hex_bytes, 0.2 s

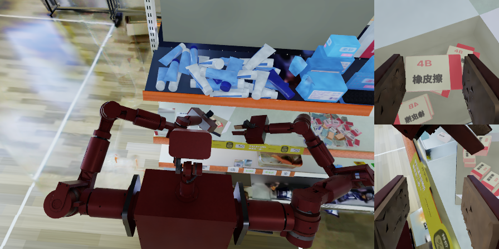R 254 888 562, -80 53 28, 38 10 92, 31. L 148 946 666, 54 67 51, 65 5 -76, 33. Camera 1029, 2 83 55, 100 -2 0

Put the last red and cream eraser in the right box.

8008008008008008009D87DB7FC85178E7A184DB37
